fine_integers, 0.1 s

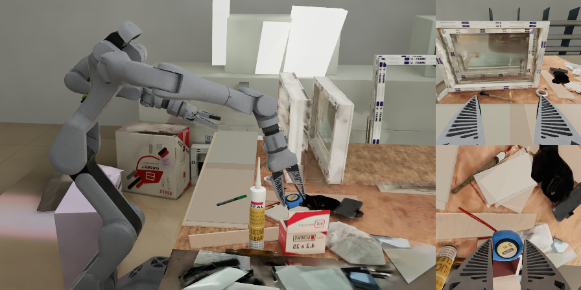R 659 -330 125, 33 -17 -93, 90 36 26, 64. L 340 257 207, 94 0 -35, 0 -100 -1, 119. Camera 544 -1768 840, -9 93 -34, 100 10 0
65865,-32993,12522,15925,22581,822,6416,33974,25655,20731,-25772,67,-17897,11918

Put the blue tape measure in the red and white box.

67041,-36631,12403,16940,21661,967,5332,33974,25654,20731,-25772,67,-17898,11918
